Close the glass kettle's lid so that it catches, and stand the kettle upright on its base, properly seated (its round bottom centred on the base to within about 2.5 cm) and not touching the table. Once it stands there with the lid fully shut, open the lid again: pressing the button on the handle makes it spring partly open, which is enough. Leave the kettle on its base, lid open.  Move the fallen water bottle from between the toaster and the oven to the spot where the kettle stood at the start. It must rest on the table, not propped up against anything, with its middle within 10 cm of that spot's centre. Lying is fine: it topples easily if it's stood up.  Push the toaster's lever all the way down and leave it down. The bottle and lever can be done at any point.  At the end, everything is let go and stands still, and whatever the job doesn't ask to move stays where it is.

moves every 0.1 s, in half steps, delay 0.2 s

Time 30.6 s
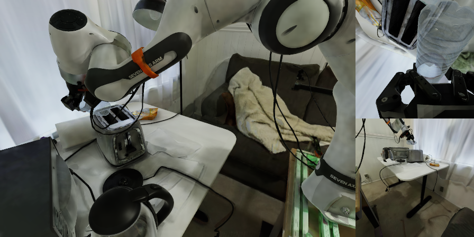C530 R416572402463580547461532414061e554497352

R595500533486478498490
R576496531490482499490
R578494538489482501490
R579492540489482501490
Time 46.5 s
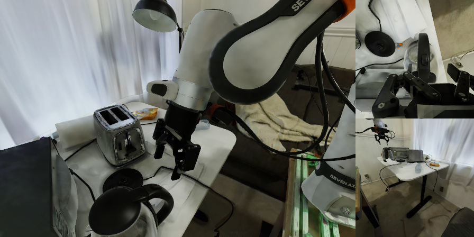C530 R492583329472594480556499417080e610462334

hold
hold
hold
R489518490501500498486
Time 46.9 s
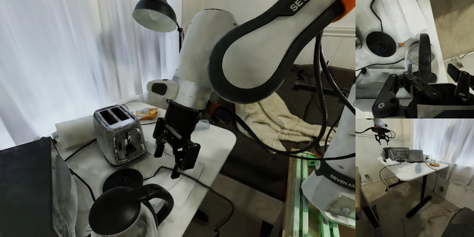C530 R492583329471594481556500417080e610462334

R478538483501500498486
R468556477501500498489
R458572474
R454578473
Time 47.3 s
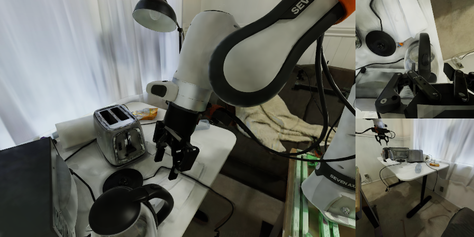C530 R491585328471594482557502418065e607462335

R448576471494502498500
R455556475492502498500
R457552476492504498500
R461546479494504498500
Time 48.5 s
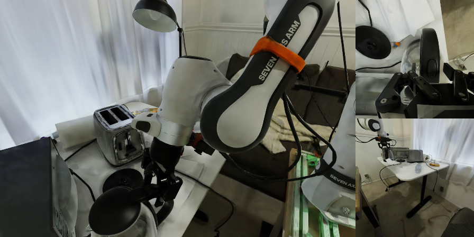C530 R483601323472594481557500418065e588468347

R480532485
R483528486
R485524489
R487520489
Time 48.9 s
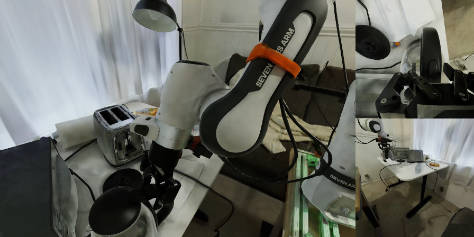C530 R482603323471594481557500418065e586469348

R489516490
R489516490
R490516491
R490514491
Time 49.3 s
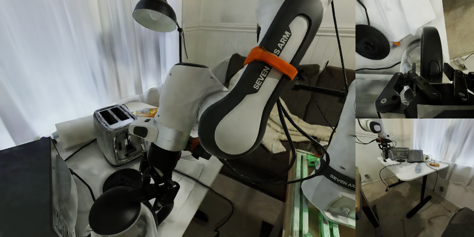C530 R482604322472594481557500418065e585470349

R494512494
R494506498
hold
hold
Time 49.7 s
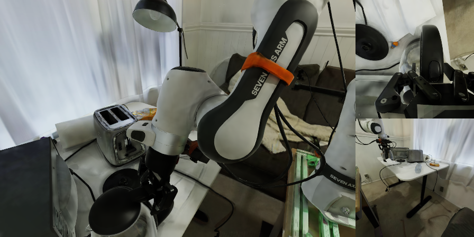C530 R481606321472594480556499417065e583471349

hold
R504496499
R504498499
R504498499
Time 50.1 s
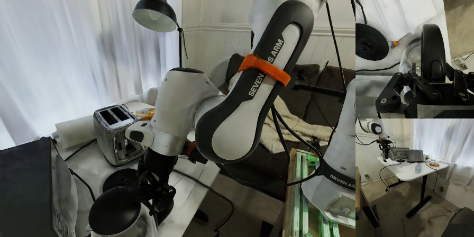C530 R480606321472594480556499417065e582471349

R504498499
R504498501
R504498501
R504498501
R504498501
R504498501
R504498501
R504498501
R504498501
R504498501
R504500501
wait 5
R500500500500500500460
R500500500500500500460
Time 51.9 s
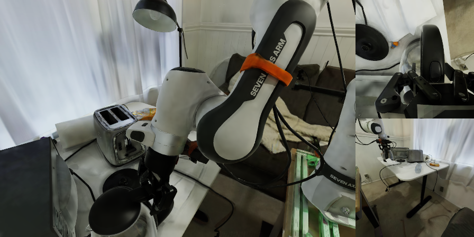C530 R481606321472594480556499417065e582471349

R500500500500500500460
R500498500500500500460
R498498499500500500460
R498498499500500500460
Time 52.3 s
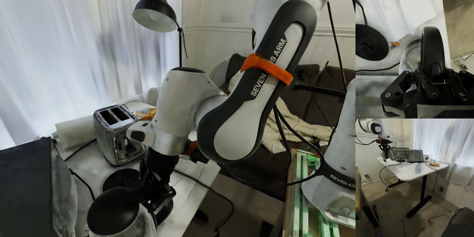C530 R481606321472594480556500417041e583471349

R498498499500500500460
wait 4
R497474503
R496448505
R494424511
R488402517
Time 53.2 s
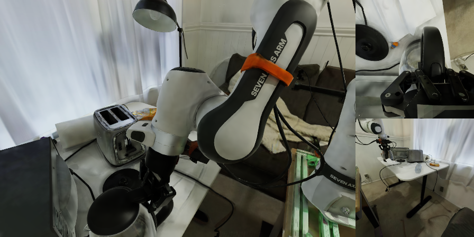C530 R481606321473594480556499417041e583470349

R474398542500502506490
R463402562502502507490
R466426554500500506490
R462448566500500506490
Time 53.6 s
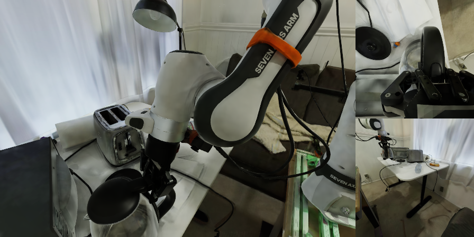C530 R481596325474595481554498416041e590467347

R458466573498500506490
R458474566496500505490
R450476576496502507490
R445478581496502507490
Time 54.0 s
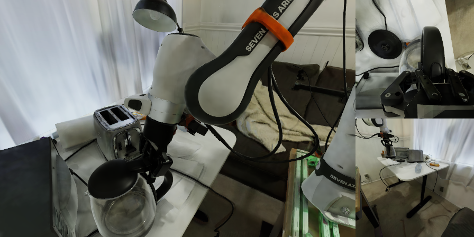C530 R480593335474595484552500415041e592466347

R444480570496502507490
R442482576496500507490
R442484576496498507490
R446484563496498505490
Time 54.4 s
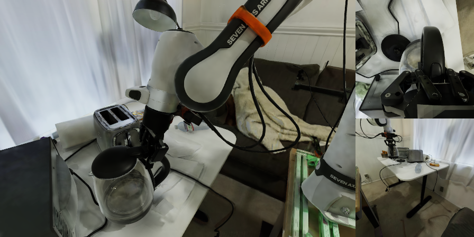C530 R476592346473595484549500413041e591467350

R447486561496496505490
R449488555498496506490
R452488552498494506490
R457488541498494506490
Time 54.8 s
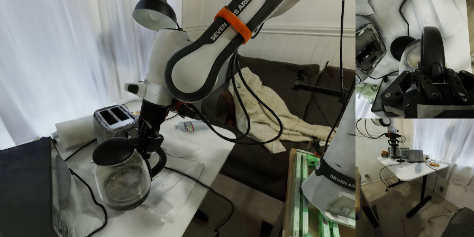C530 R474592354473595484548499412041e589468353

R459488537498494506490
R462488534498494506490
R462486532498494506490
R463486530498494506490
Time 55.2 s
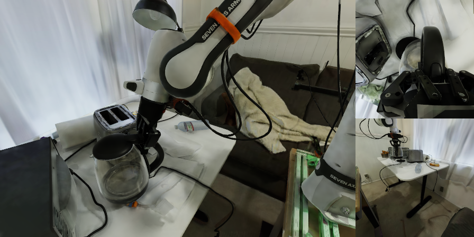C530 R471593359472595484547499412041e587469356

R465486531500494506490
R465486531500494506490
R465488531500494506490
R467488525499494504490
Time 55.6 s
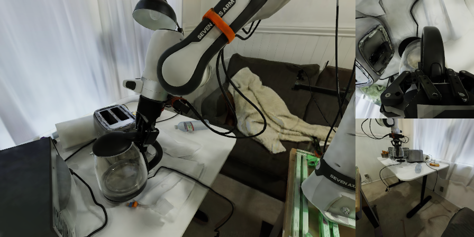C530 R470593362472595484547499412041e586470358

R470488520499494504490
R472486516498494506490
R472486514500494506490
R473484512500494506490
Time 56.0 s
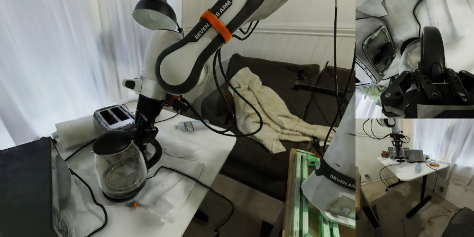C530 R469593364473595484548498412041e586471359

R473484512500496506490
R475486511498496506490
R483492507
R491498503
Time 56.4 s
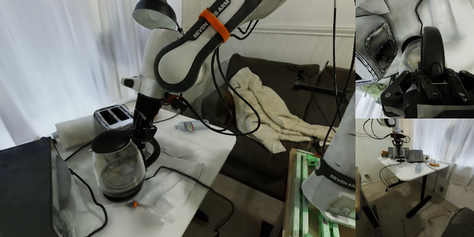C530 R467592365471594484549500413041e585471359

R497502497
R500502494
R502500494
R502498494
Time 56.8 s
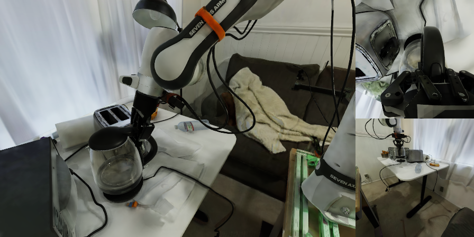C530 R466591367470594483550500413041e585472360

R502496494
R501496496
R504512501
R504526508
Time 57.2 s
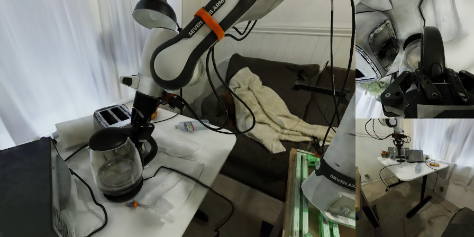C530 R466592366470594482550499413041e584472360

R504528508
R503536511503500499490
R502538513
R500532515
R496530513
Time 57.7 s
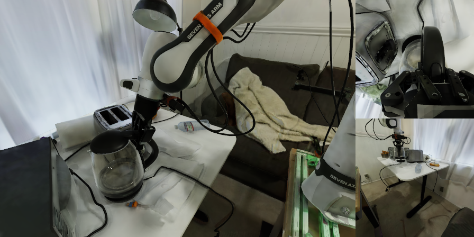C530 R466594366472594481550497413041e583473361

R496528513506500502490
R494526511506500502490
R494526511506500502490
R495528509507500504490
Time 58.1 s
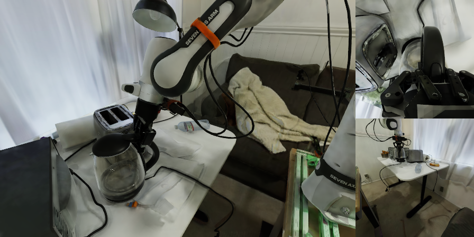C530 R467598367472594480550496413041e582474363

R493526508507500504490
R496522507508500502490
R498518508506500502490
R498512508506500502490
